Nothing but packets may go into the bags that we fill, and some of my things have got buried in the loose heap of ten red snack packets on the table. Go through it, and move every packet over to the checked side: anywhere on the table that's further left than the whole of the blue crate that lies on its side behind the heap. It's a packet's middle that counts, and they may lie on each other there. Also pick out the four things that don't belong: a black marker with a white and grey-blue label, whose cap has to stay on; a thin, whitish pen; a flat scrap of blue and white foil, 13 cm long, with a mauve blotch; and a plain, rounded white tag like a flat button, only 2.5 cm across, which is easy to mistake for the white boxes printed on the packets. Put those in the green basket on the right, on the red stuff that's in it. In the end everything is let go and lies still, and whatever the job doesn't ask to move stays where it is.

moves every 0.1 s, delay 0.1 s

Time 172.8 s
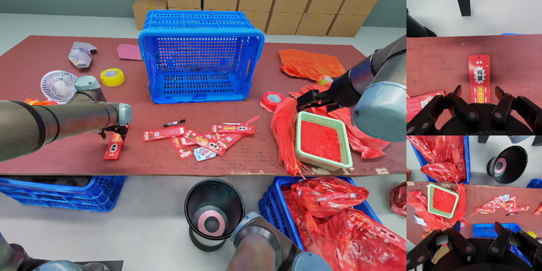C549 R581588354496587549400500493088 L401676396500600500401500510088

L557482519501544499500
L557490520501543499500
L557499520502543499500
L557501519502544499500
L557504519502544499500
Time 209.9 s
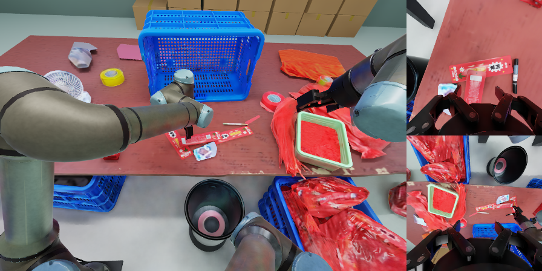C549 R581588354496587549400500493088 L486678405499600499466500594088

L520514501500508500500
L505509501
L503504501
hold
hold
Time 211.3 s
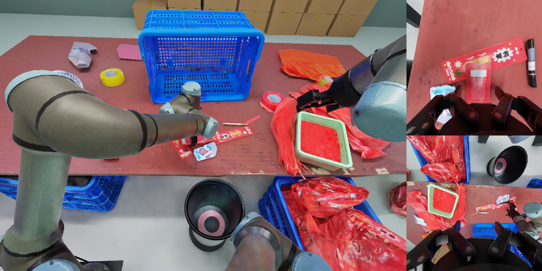C549 R581588354496587549400500493088 L491691405499600499475500597088

L499505500
L499501500500500500465
L499501500500500500465
L499501500500500500467
L499500500500500500484
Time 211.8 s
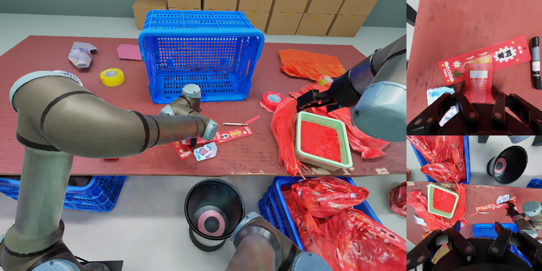C549 R581588354496587549400500493088 L491693405499600499475500597067

L499495500500500500482
L499490500500500500483
L499478500500500500460
L501468501501500500460
L501470501501500500460
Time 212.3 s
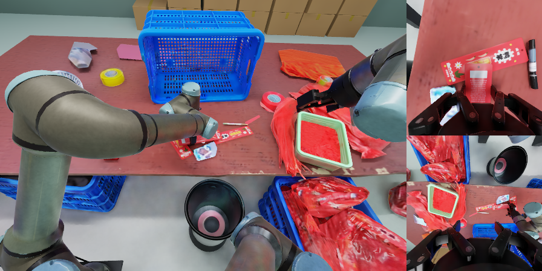C549 R581588354496587549400500493088 L490689405498600499475501597065

L501477501
L502488501
L502493501
L502497500
L502498500
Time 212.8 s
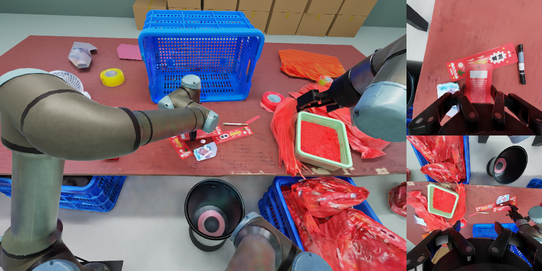C549 R581588354496587549400500493088 L490682405498600500475500597065

L502498500
L501498500
L501498500
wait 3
L497495500500498500490
L493490499500497500490
L475485497500490500490
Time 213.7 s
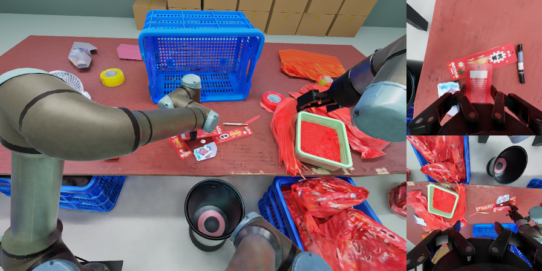C549 R581588354496587549400500493088 L490681405498600500474500597065

L459485494500484499490
L439488492500476499490
L432492491500472499490
L425494490500470500490
L426495490500470500490
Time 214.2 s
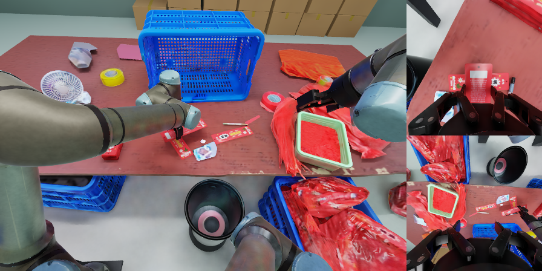C549 R581588354496587549400500493088 L468676401499600500446500584065

L426495490500470500490
L426496490501470500490
L426495490501470500490
L425496490500470499490
L425496490500470499490
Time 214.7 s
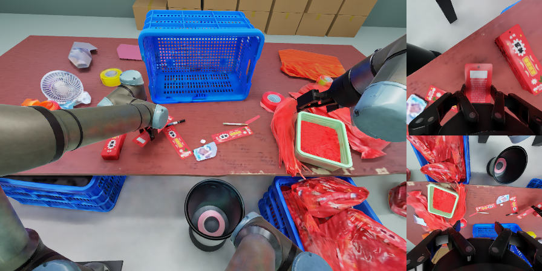C549 R581588354496587549400500493088 L435674395499600500414499551065

L426496489500470499490
L428499489500470500490
L428502490500471500490
L444513492500477500490
L459521495500484500490
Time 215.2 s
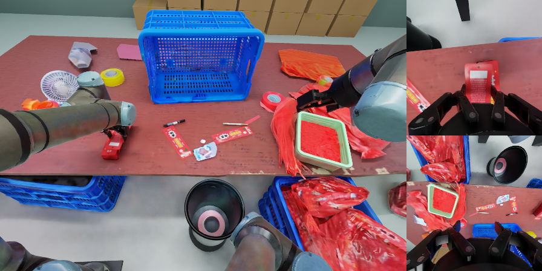C549 R581588354496587549400500493088 L403673389500600500400500507065

L482523498500493500490
L492520498500497500490
L500512499500500500524
L500509499499500500524
L500504500499500500524
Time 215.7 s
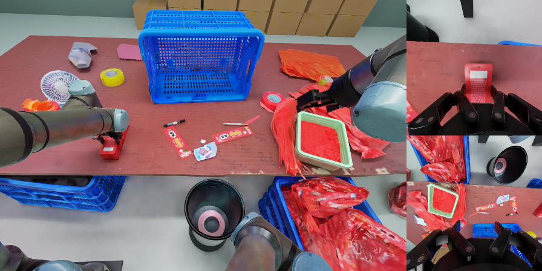C549 R581588354496587549400500493088 L396681388500600501400500497069

L500502500499500500515
hold
hold
hold
hold
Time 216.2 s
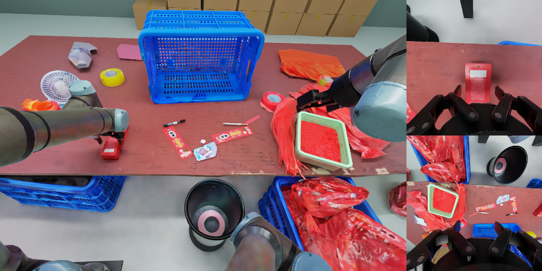C549 R581588354496587549400500493088 L396681388500600500400500497088

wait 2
L501494500
L503488500
L519480503501504500500
L535476506501508500500
L556481509501514500500
L566489511500516500500
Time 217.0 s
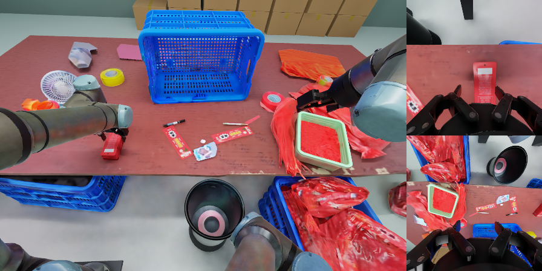C549 R581588354496587549400500493088 L406674390500600500400500505088

L574498512500517500500
L574501512500517500500
L573502511500517500500
L573502511500517500500
L574502511500517501500
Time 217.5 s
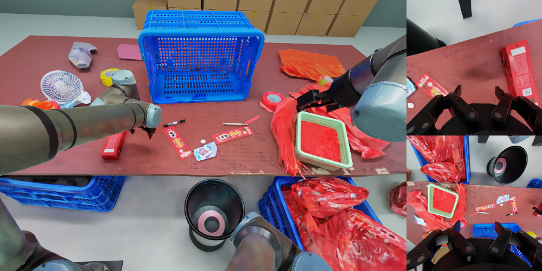C549 R581588354496587549400500493088 L439674396500600500405500532088

L574502511500517501500
L574502511500517501500
L573503511500517500500
L573503511500517500500
L574502512500518500500
